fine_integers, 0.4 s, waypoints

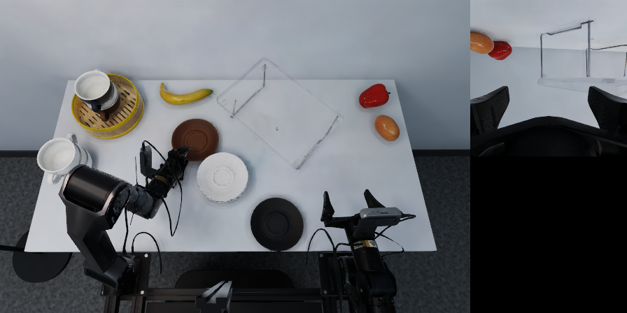R 180 -292 144, 95 2 -31, -4 100 -4, 100. L 336 160 40, 82 -33 -47, -43 18 -88, 49. Camera -6 -1 881, 37 0 -93, 0 -100 0
17959,-29153,14400,-621,18868,-125,9968,33581,15960,3991,-12718,19009,-11422,4921

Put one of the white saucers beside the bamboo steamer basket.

17962,-29162,14414,-632,18863,-139,9980,31874,16731,10442,-13751,20496,-9654,4944
